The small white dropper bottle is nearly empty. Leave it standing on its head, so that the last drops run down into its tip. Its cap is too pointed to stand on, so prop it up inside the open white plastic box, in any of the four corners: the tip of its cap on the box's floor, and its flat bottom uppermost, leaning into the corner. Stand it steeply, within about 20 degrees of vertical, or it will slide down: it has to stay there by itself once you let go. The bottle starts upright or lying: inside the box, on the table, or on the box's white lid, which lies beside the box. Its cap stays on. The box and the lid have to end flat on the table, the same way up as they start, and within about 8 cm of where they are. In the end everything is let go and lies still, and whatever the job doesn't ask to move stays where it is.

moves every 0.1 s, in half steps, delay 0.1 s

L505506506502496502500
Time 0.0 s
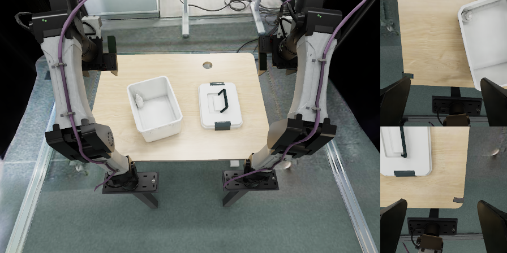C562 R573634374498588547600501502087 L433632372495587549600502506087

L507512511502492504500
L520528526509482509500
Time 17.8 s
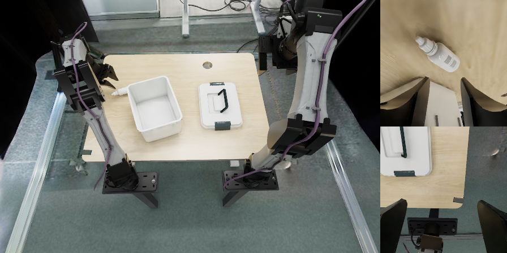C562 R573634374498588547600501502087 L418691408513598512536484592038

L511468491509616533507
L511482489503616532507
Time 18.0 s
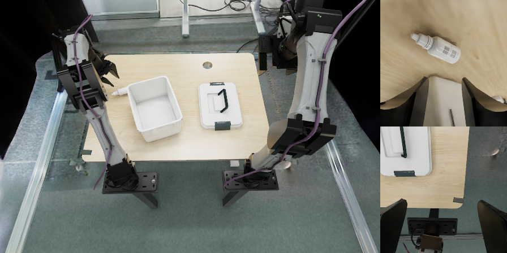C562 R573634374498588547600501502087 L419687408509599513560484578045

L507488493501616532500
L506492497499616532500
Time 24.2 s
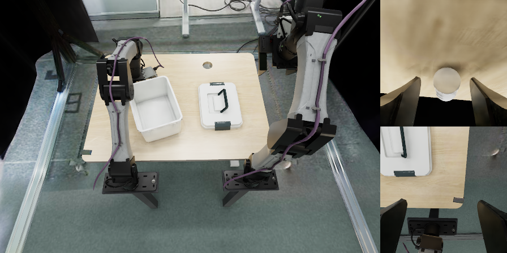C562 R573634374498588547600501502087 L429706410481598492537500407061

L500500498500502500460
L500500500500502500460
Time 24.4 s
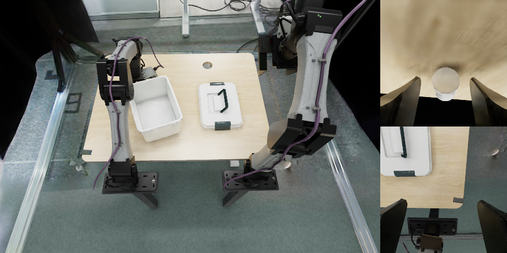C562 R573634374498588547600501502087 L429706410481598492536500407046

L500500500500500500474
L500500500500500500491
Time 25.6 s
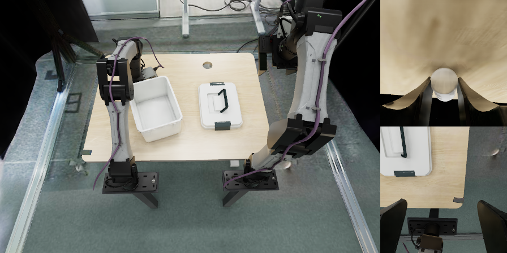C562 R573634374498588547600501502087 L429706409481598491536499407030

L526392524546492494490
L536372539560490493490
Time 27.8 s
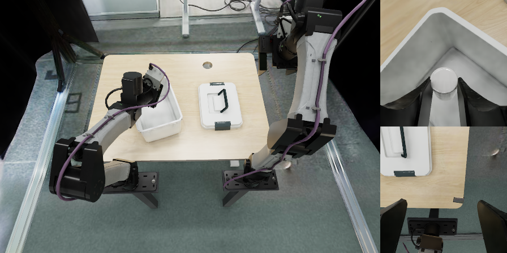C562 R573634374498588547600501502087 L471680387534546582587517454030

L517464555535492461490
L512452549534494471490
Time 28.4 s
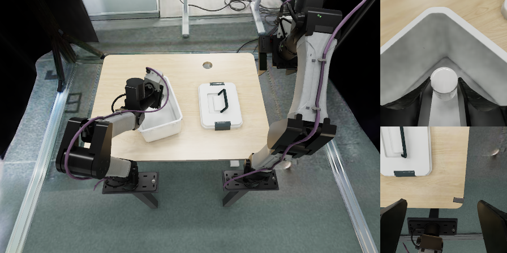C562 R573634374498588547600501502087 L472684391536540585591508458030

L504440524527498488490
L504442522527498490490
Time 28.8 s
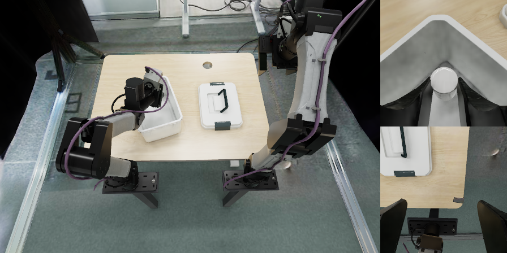C562 R573634374498588547600501502087 L473683392536537586591506459030

L502452518522500494490
L501460514518500496490
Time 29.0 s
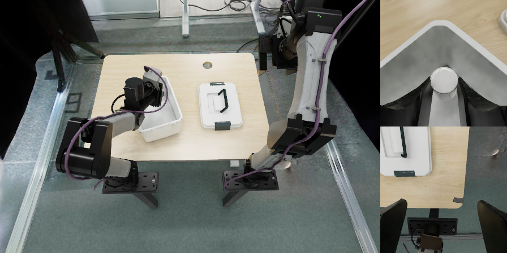C562 R573634374498588547600501502087 L473681393536533587591506460030

L503470508514500499490
L503478506508500499490
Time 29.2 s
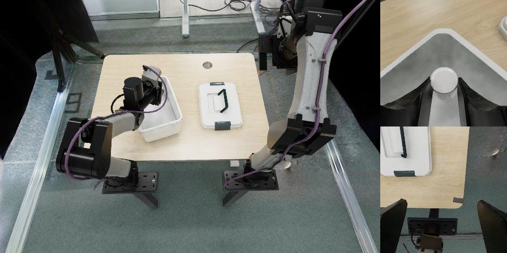C562 R573634374498588547600501502087 L473679394536531588591507460030

L502488502
hold
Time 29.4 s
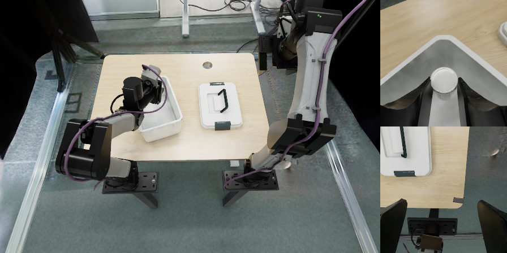C562 R573634374498588547600501502087 L473677394537528589591507460030

hold
hold
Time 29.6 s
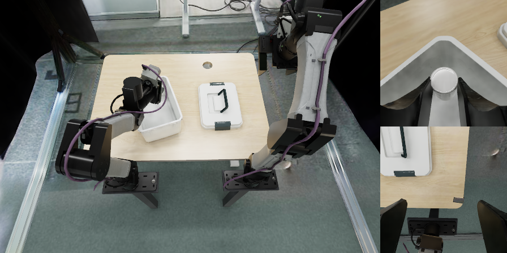C562 R573634374498588547600501502087 L473677394537528589591507460030

hold
L503508508
L505516516496502502490
L509536529490502503490
L514552541486504505490
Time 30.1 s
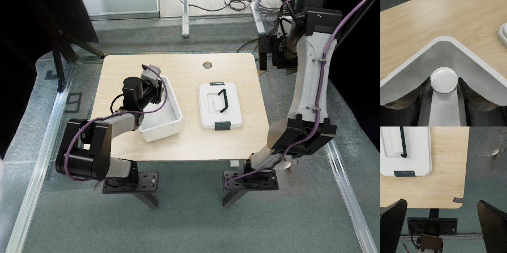C562 R573634374498588547600501502087 L473679395536529588591507460030

L513550539486504505490
L513540531490504503490
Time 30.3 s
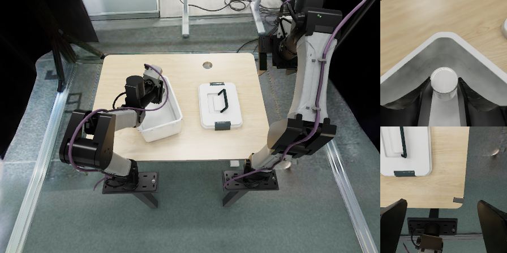C562 R573634374498588547600501502087 L473683397536534587591506460030

L512526519494504503490
L511522515496504502490
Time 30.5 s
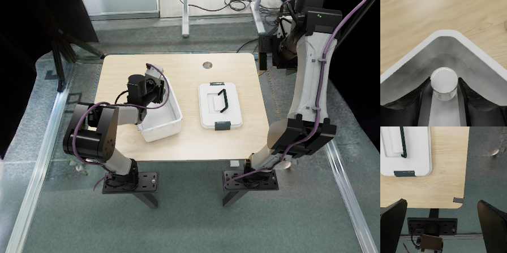C562 R573634374498588547600501502087 L474687399536537586591505460030

L511514511
L511510511
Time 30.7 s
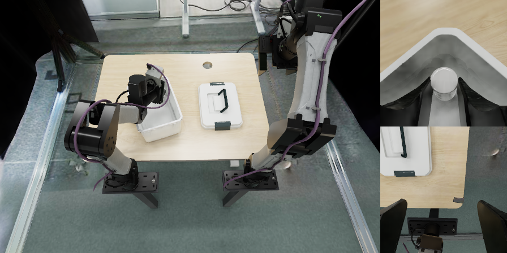C562 R573634374498588547600501502087 L474688399536538585591505459030

L509506509
L511506509
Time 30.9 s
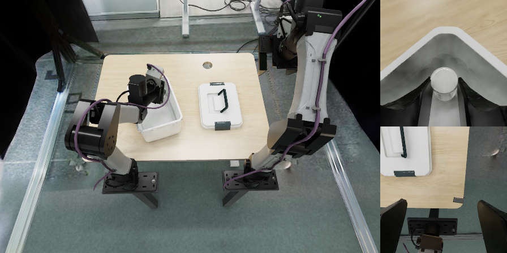C562 R573634374498588547600501502087 L474688399536537585591505459030

L509506509
L509506509
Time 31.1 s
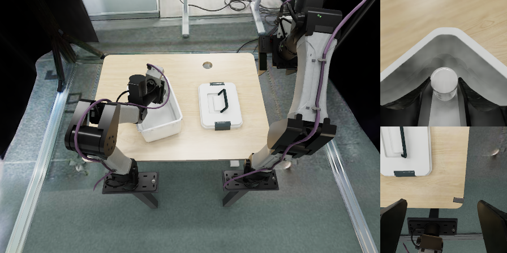C562 R573634374498588547600501502087 L474688399536537585591505459030

L509506507
L508502503
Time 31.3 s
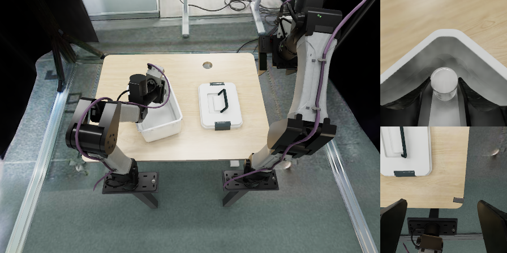C562 R573634374498588547600501502087 L474688400536538585591505459030

L504502500
hold
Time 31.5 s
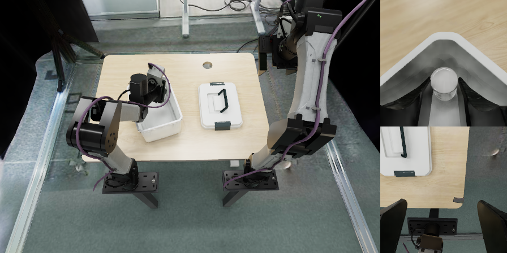C562 R573634374498588547600501502087 L475688400537538585591505458030

hold
hold
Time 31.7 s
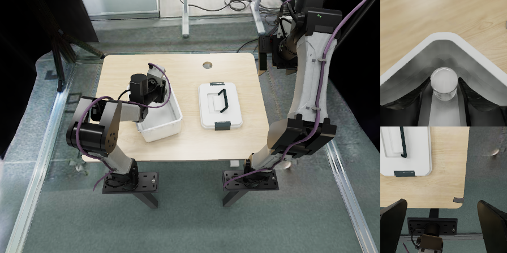C562 R573634374498588547600501502087 L475688400537537585591505458030

L500502500500500500514
L500502500498500500506
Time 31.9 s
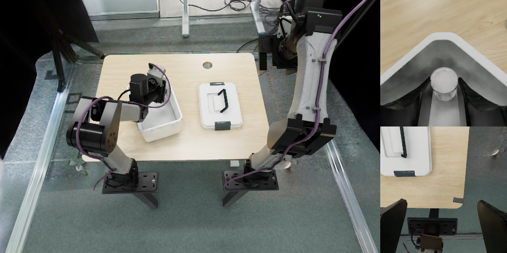C562 R573634374498588547600501502087 L475688400537537585591505458031

hold
hold
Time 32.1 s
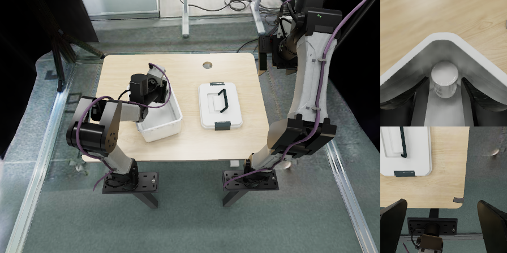C562 R573634374498588547600501502087 L475688401537537585590505458037

L498504498
L498506496
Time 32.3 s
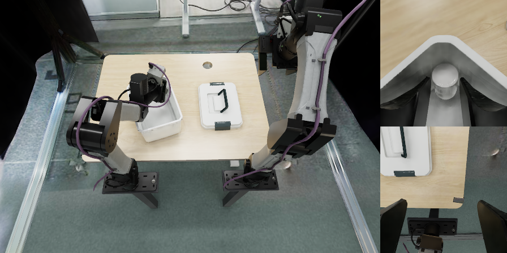C562 R573634374498588547600501502087 L475688401538537585590505458035

L498506496
L495498490500498500505
L493490487502498500505
L488468475510498499518
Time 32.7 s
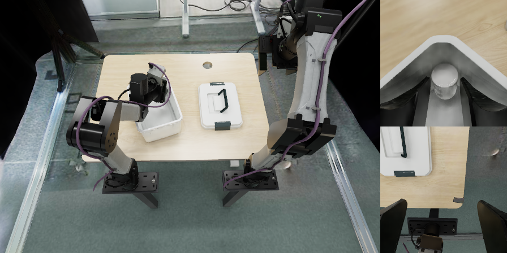C562 R573634374498588547600501502087 L475688401538537585590505458039

L483444463516496497515
L478414458526496496515
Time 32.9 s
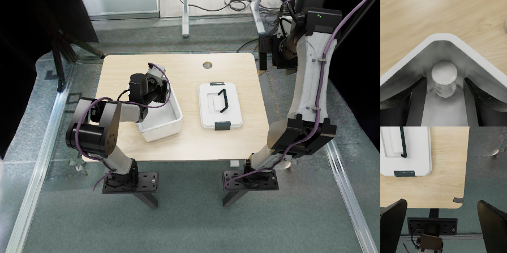C562 R573634374498588547600501502087 L475684399538534586590506458054

L476400458532496495506
L481426464526496496500
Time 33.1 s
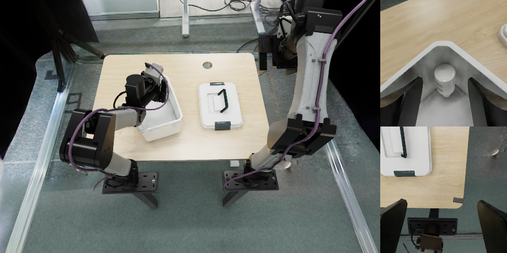C562 R573634374498588547600501502087 L474674397539523589591509458059

L479456470516496497500
L482488479506496499500
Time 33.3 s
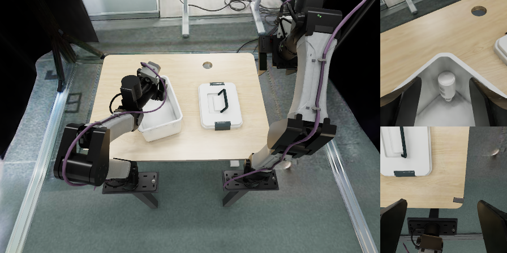C562 R573634374498588547600501502087 L474669395539518590591511459059

L485500485
L487506489
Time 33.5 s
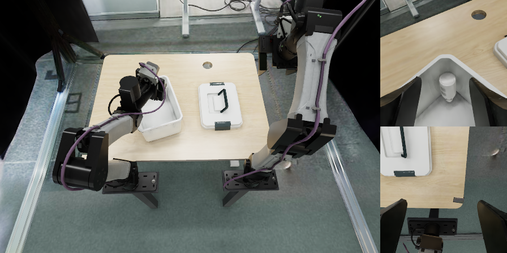C562 R573634374498588547600501502087 L473667395539516591591511459059

L487508489
L487508489
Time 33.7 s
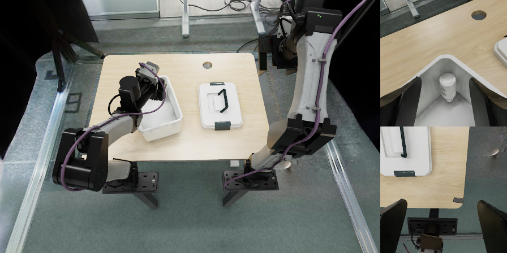C562 R573634374498588547600501502087 L473667395539516591591511459059

L487508489
L489504491
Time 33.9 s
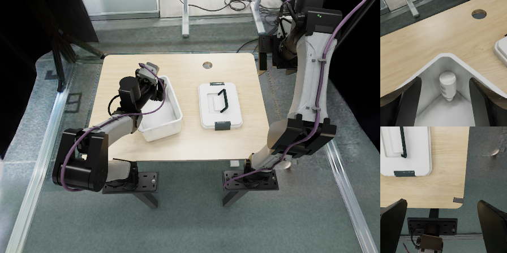C562 R573634374498588547600501502087 L473668394538517591591511460059

L493500495
L496498498
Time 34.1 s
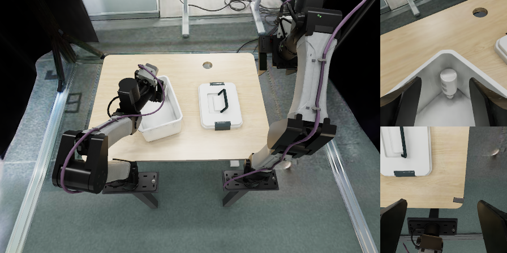C562 R573634374498588547600501502087 L472668393538516591591511460059

hold
hold
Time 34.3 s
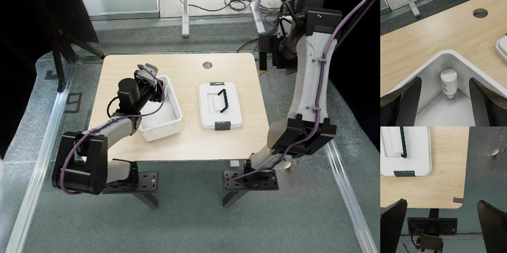C562 R573634374498588547600501502087 L472668393538516591591511460059

hold
hold
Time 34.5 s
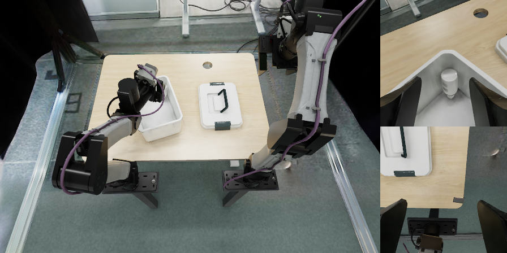C562 R573634374498588548600501502087 L472668393537516591591511461059

hold
hold
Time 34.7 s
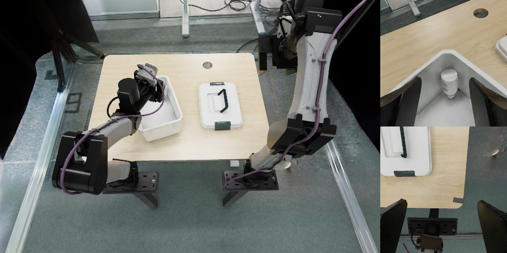C562 R573634374498588548600501502087 L472668393537516591591511461059

hold
hold
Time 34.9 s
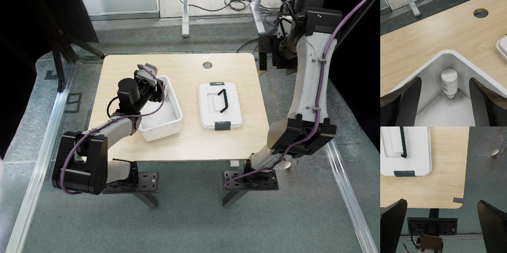C562 R573634374498588548600501502087 L472668393537516591591511461059

hold
hold
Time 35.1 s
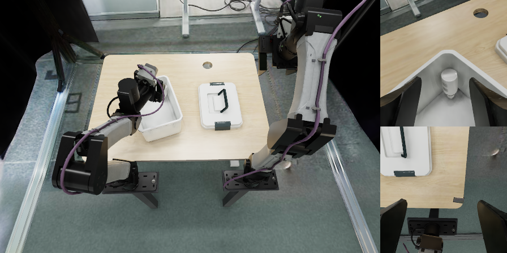C562 R573634374498588548600501502087 L472668393537516591591511461059

hold
hold
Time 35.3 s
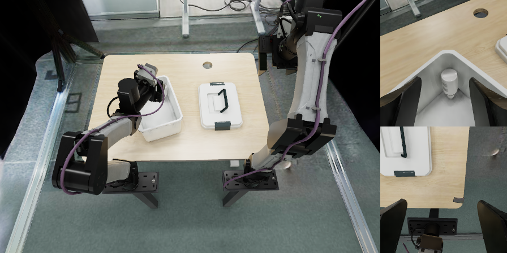C562 R573634374498588548600501502087 L472668393537516591591511461059

done
